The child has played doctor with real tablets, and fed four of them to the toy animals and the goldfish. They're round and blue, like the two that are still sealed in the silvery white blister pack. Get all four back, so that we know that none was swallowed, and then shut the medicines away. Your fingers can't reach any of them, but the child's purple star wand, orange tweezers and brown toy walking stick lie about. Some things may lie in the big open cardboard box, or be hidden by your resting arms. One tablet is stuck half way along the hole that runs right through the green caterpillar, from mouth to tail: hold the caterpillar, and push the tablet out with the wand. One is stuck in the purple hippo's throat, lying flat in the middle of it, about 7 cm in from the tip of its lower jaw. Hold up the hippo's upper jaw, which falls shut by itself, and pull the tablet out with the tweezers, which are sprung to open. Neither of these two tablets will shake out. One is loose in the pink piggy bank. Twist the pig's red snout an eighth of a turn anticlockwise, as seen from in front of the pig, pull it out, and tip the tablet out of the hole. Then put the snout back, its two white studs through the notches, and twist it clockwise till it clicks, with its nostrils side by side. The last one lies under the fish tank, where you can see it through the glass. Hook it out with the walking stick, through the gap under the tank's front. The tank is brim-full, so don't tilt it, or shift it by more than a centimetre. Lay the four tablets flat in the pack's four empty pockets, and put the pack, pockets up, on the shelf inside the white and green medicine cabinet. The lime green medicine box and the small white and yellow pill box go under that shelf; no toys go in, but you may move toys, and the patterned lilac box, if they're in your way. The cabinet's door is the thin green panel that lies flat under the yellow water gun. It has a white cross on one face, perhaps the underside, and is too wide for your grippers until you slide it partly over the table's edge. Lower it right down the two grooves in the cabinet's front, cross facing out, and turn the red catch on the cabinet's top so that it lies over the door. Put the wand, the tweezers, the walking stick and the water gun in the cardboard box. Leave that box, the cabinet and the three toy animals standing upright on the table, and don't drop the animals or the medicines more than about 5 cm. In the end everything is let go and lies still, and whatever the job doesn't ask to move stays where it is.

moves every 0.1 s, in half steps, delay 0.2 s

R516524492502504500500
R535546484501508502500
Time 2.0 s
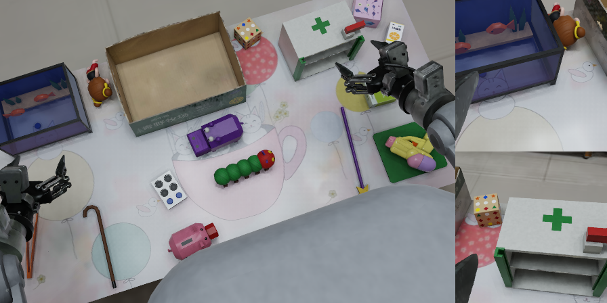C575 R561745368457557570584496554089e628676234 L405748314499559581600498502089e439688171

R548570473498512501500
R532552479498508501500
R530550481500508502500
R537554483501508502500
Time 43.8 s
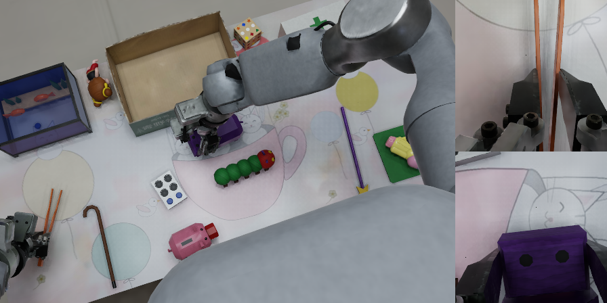C575 R476794330469594485457500590056e558653334 L395798279507594532598499482014e400670185

R502494499491502520490 L555494543500526500500
R502494500490502524490 L559496544500528500500
R504496501489502520490 L557496543502524499500
R505496503489502518490 L556496541500524498500
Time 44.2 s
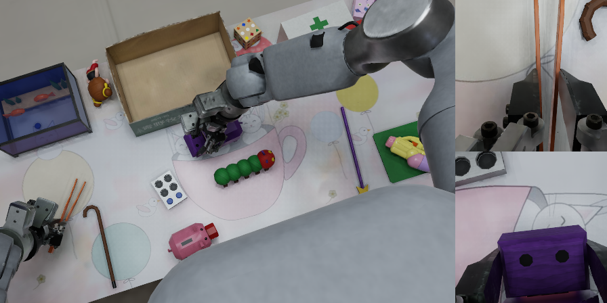C575 R476793330456588480457500590056e565655333 L404797285511595530594500465014e398672191

R503496503488502522490e533532482 L559496544500528500500
R503496505491502520490e532532481 L551494544502526500500
R502496507491502520490 L552496540500526500500
R503496505490502524490 L557496543500528500500
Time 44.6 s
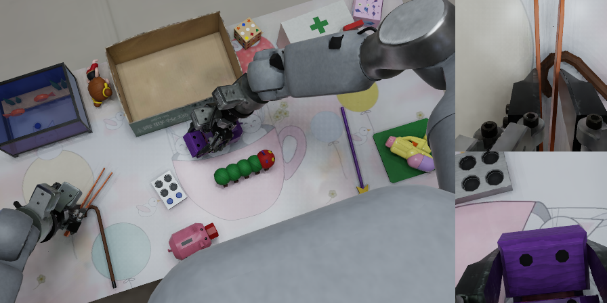C575 R476791330444578473457500590056e570660331 L415797293517594528586499449014e398675198

R504496507491504520490 L555496543500524500500
R504498507491504520490 L552496540500526500500
R504496507488502522490 L553498542500528500500
R504500507491502520490 L551496542502524500500
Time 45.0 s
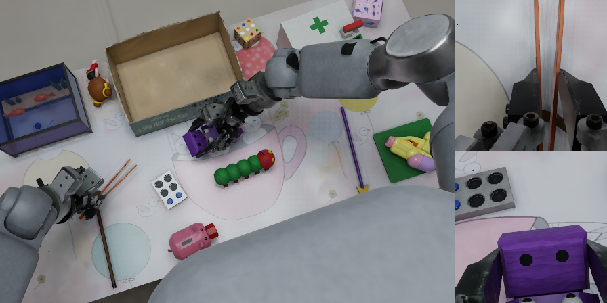C575 R476789330431564467457500590056e573667326 L426796301522595523573499432014e399679208

R500498508491502520490 L552496540500526500500
R500498508491502520490 L550498537500526500500
R500500508491502518490e479558453 L547494543502524500500
R500502508495502511490e488542464 L527498523500514500500
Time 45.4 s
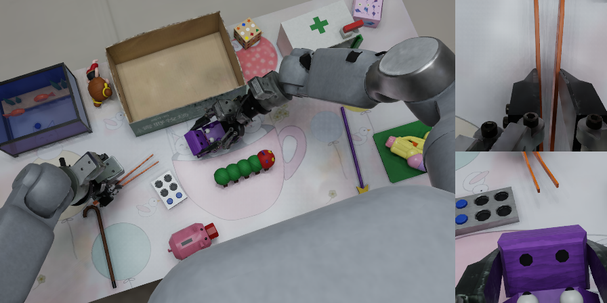C575 R477788330422550462457500590056e572675320 L437796309527595519559499419014e400681217

R498504510499506504490 L520498519500512500500
R498504508 L520500517500512500500
R501502504 L526496521500512500500
R503502503 L520498517500510500500
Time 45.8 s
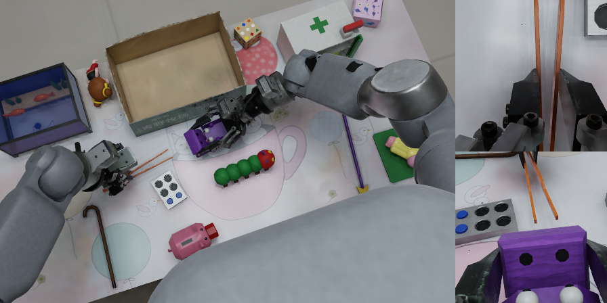C575 R477788330419545462458500591056e569681316 L443796313528595516551499414014e401683223

R503502503 L515498516500508500500
R503502503e507510489 L514498512500506500500
R503502503e507510489 L514498512502506500500
R501500504 L514498512502508500500
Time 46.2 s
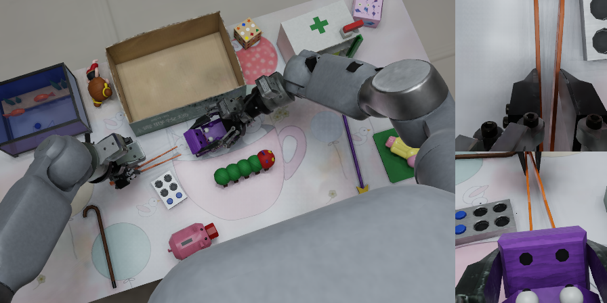C575 R477788330420546462457499590056e570681316 L446796315529595514546499411014e402683228

R503502503 L512498511500508500500
R503502503 L508498510
L502500507
hold
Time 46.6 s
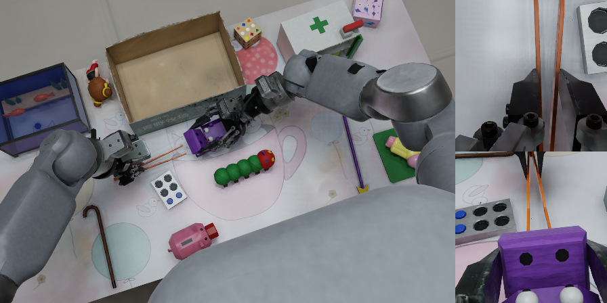C575 R477788330419545462458500591056e571682315 L448795317530594513542499409014e403684230

hold
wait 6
L515500506
L528502511500496500500
L537504516
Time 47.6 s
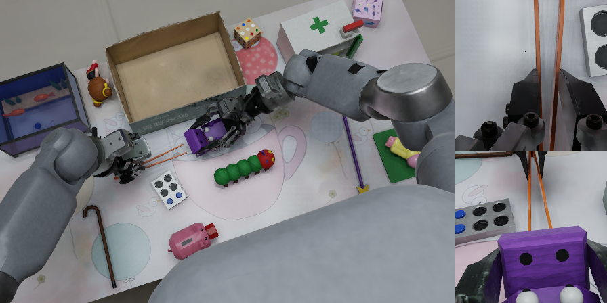C575 R477788331419545463458500591056e571682315 L449796317530595513542499409014e404684231

L536506513
L534508513
L530506514
L526504513
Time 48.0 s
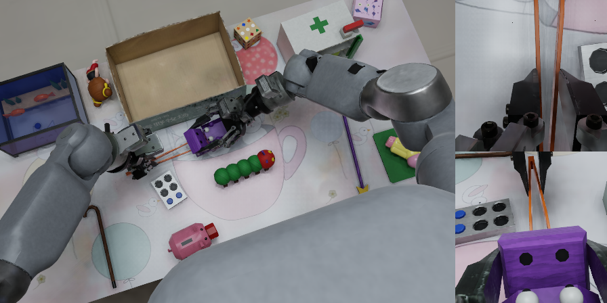C575 R477788331419545463458500591056e571682315 L457797320530594513543499410014e407687233

L520502509
L520502509
L522502512
L524502512
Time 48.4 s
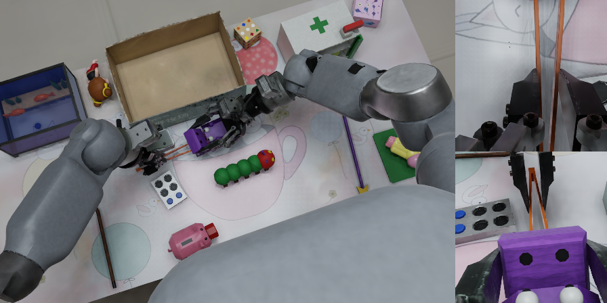C575 R477788331419545463458500591056e571682315 L461797322530594513543499410014e410688236

L524500512
L522500512
L518500509e519512505
L513502507e518512500
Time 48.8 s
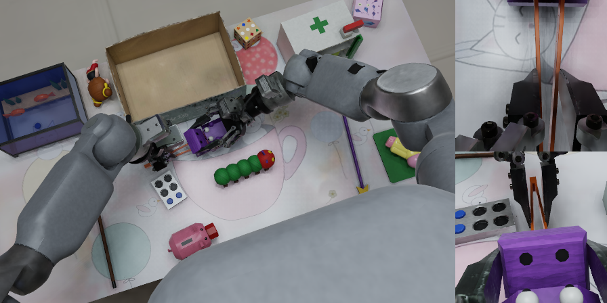C575 R477788331419545463458500591056e571682315 L467797325530594513543499410014e413690238

L508502502
L508502500
L510502500
L516500504
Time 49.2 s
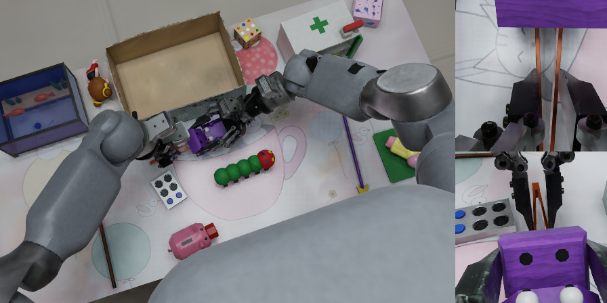C575 R477788331419545463458500591056e571682315 L469797326530595514543500410014e415692239

L514500503
L510500502500500500486
L508498502500500500486
L505498503500500500488
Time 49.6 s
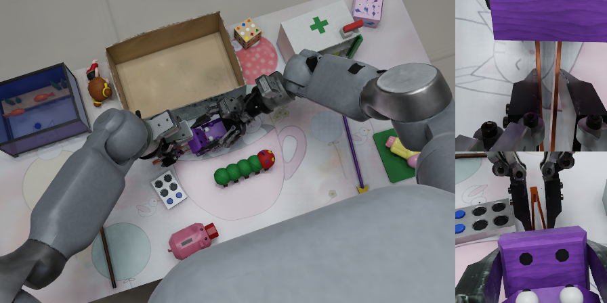C575 R477788331419545463458500591056e571682315 L470798327529595513543499410012e416692240

L505498503500500498489
L505498503500500498489
L504498501
L504496501
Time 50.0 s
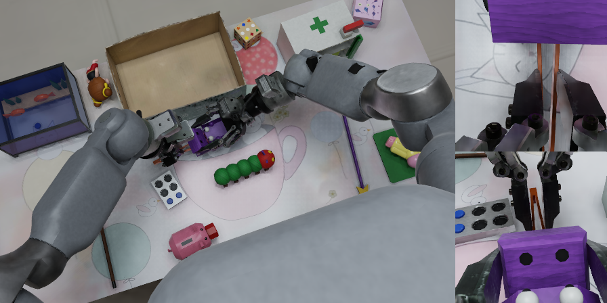C575 R477788331419545463458500591056e571682315 L471798327529595513543499410012e416692240

L504496501
L504498501
L504498501
L504496501
L504496501
L504498501
L504498501
L504496501
L504496501
L504498501
L504498501
L493496496
L484496492
L472498487
L467500485
L452500476
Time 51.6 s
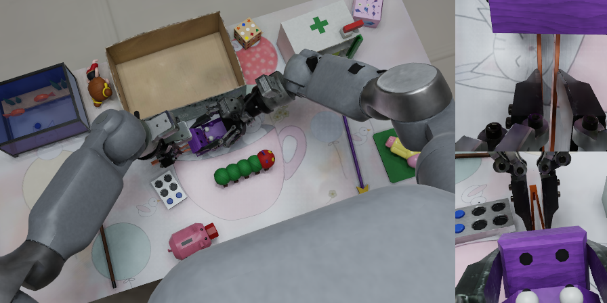C575 R477788331419545463458500591056e571682315 L468797326530595514543499410012e414691239

L443498471
L441498471
L451500475
L464498481
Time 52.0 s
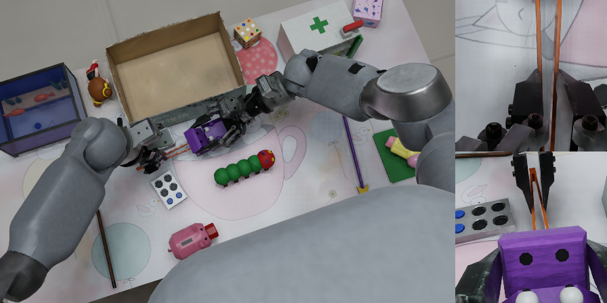C575 R477788331419545463458500591056e571682315 L458797322530595513543499410012e410689234

L469496482e491498477
L475496485e495498478
L479496486
L480496489
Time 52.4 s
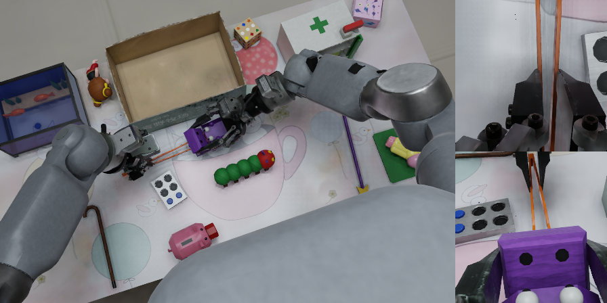C575 R477788331419545463458500591056e571682315 L452796319530594513543499410012e407687231

L484496490
L486498490
L486498490
L484498490
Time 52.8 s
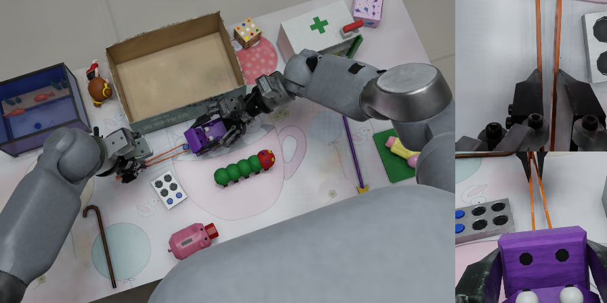C575 R477788331419545463458500591056e571682315 L449796317530595513543499410012e406686229

L489498493
L495498495
L499498496
L499500496
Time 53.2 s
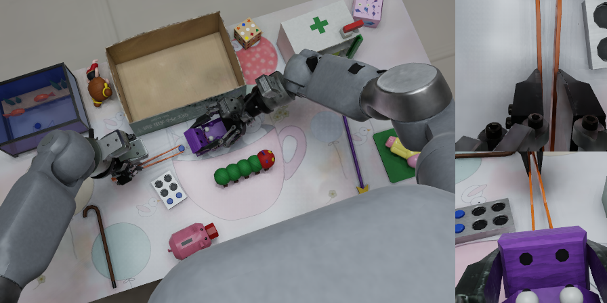C575 R477788331419545463458500591056e571682315 L447795317530595513543499410012e405686228

L497502495
L497500495
L497500497
L497500497
L497500497
L497500497
L497500497
L497502497
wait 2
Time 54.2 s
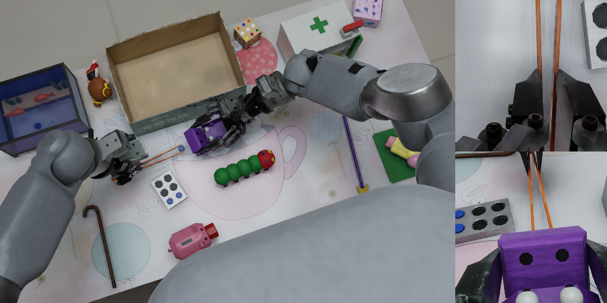C575 R477788331419545463458500591056e572681315 L447795316530594513543499410012e404685227

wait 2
R500504498505500487490 L476506482500508498490
R499508498510500476490 L453510466501516496490
R501500494509496480490 L445514466499514498490
R501500494511496480490 L451514465499514498490
R497502495513498474490 L451512465501518496490
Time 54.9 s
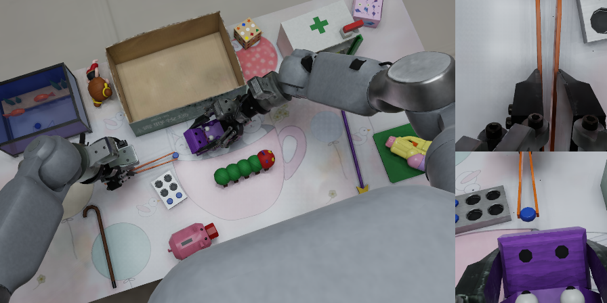C575 R477790331425557466459500591056e576676319 L440797311533594511536499407012e401683225

R493498494509496480490 L448510470500514498490
R496496493509496480490e509480513 L446512470500514498490
R493500494512498476490e505480514 L448512468503518497490
R491496494509500482490 L448512470500512498490
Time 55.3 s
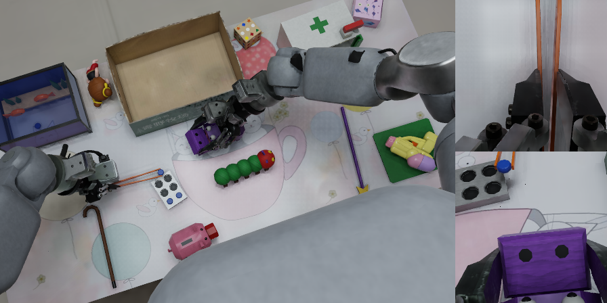C575 R478792331436571470458500591056e578670323 L432799306538592508524499403012e398680224

R491498494509498480490 L469506484
R491500494513496472490 L494500500
R490500491516496469490 L501498502
R490500491516496469490 L501498502
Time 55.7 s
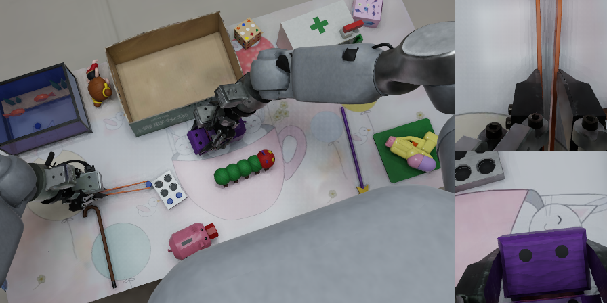C575 R478793332448582476459501591056e577667325 L425800301539592506519499402012e397678223

R488500491514496468490
R486500490514496468490
R486500490514496468490
R486500490514496468490
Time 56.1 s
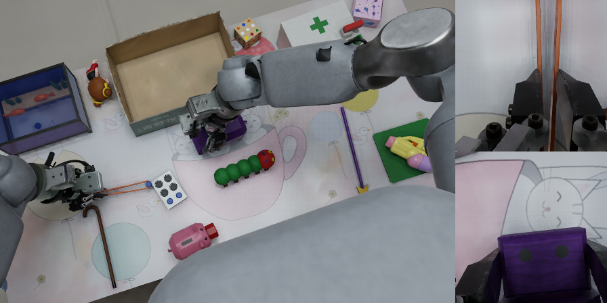C575 R479796332474596488460501591056e567664329 L425800301539592506519499402012e397678223

R484496492508496484516
R481492493502496499516
R486490499500498502514
R488492497500498502505
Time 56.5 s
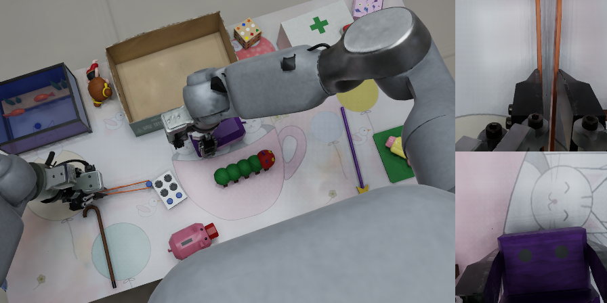C575 R479797331488599494459501591061e558663329 L426800301539592506519499402012e397678223

R486492497
R486492497
R486492497
R486472497
R488456497
R491454496
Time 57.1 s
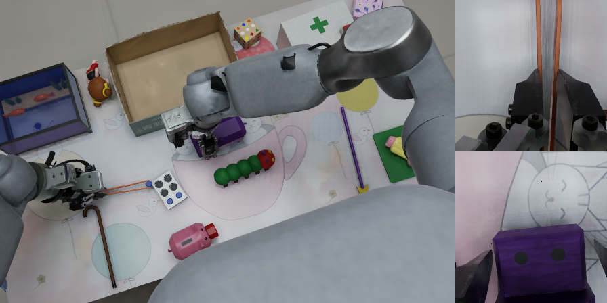C575 R479795331489599494458501591070e558662330 L426800301539592506519499402012e397678223

R491470496
R489474493
R491472496
R489472495e497472514
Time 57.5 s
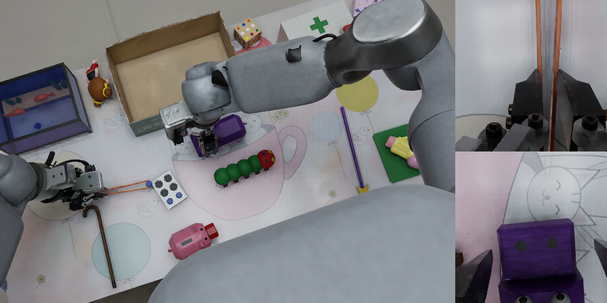C575 R479790331489599494458500591070e560659332 L426800301539592506519499402012e397678223

R488474497e492470515
R492478498
R491480494
R493480494
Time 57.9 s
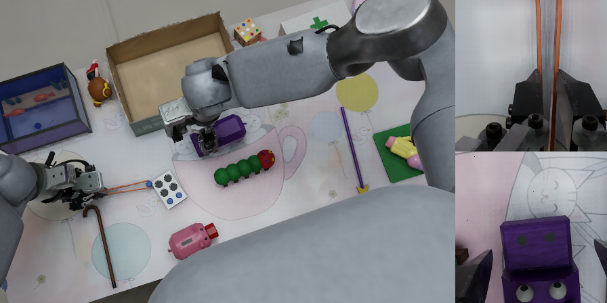C575 R479786332488599494458500591070e560655333 L426800301539592506519499402012e397678223

R495484497e491474510
R493488496e489476510
R495492497
R492494492
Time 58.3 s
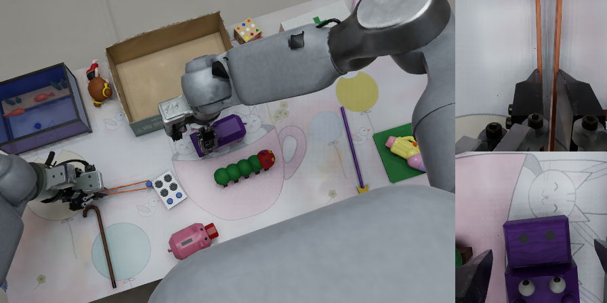C575 R479784332488599494459500591070e560652334 L426800301539592506519499402012e397678223

R492496492
R491496494
R491496494
R491494494
R491494494
R493496494
R493496494
R493496494
R495498497
R495498497
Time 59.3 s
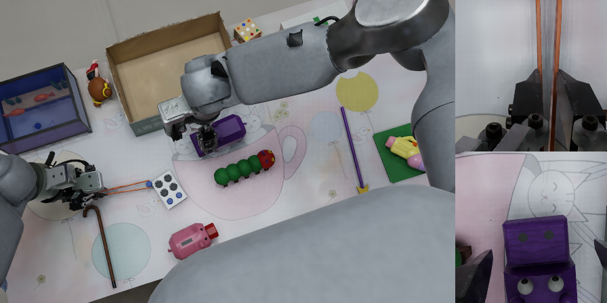C575 R479783332488599494458500591070e559651335 L426800301539592506519499402012e397678223

R495498497
R497498497
R497498497
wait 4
L510502500
L520504503
L520504501
L521506499
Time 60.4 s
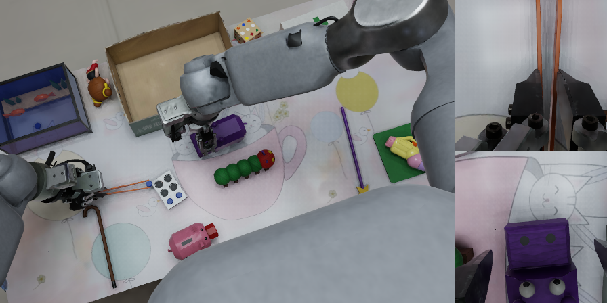C575 R478783331488599494458501591070e559651335 L426800302539592507519499402012e397678223

L519508499500500498490
L521508497
L517508496
L513510497
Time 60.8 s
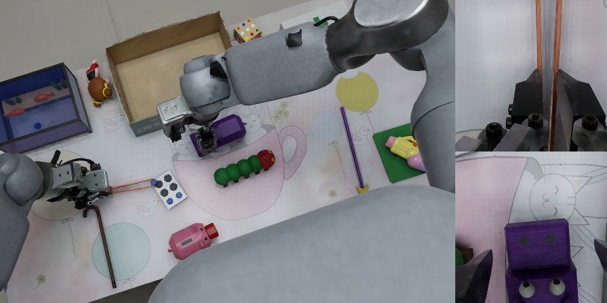C575 R478783331488599494458501591070e559651335 L429800302539592507519499402012e398679224

L509514498
L505512497499502498514
L503508497
hold
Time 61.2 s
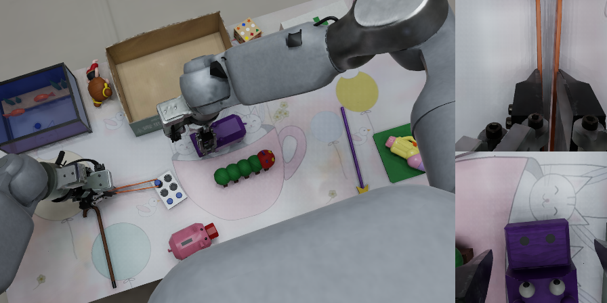C575 R478783331488599494458501591070e559651335 L430802302540592507519499402012e399680224

L504500501500500500493
L506500501500500500490
L506500501500500500492
L504502499
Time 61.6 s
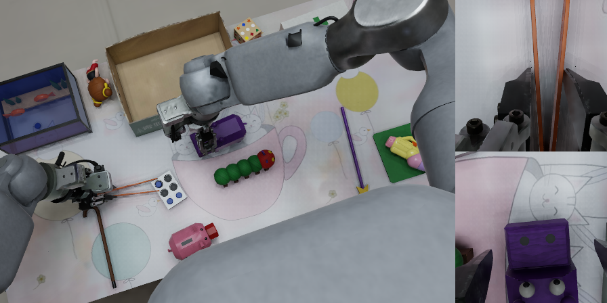C575 R478783331488599494458501591070e559651335 L430803302540592506519499402017e399680224

L504502499
L504502499
L504502499
L504502499
L504502499
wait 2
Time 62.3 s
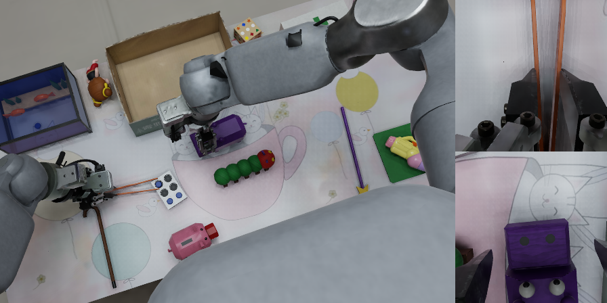C575 R478783331488599494458501591070e559651335 L431803302540592506519499402016e399680224

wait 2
L500482498500500498495
L500464500500500500505
L495452503502500500490
L496450507502500500486
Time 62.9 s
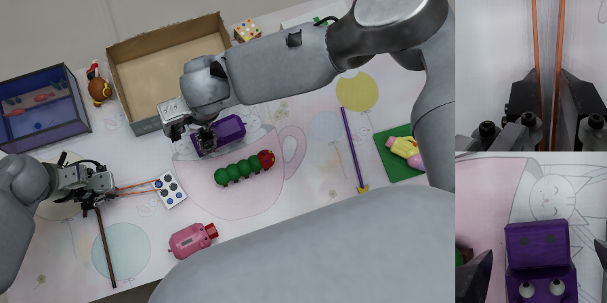C575 R478783331488599494458501591070e559651335 L431800301540591506519498402014e398680223

L497470503500500500489
L499488506502500500494
L497496505502498500494
L495496503500498500494
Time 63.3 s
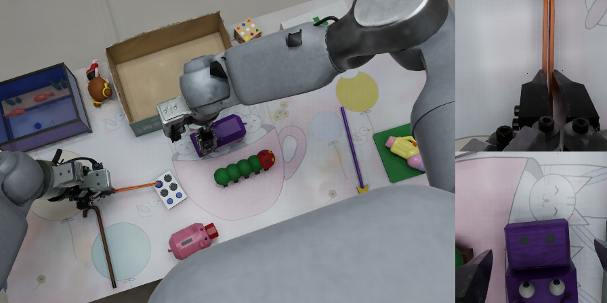C575 R478783331488599494458501591070e559651335 L431795301540591506518498402006e396677221

L493496502
L493496504
L493496504
L492496506
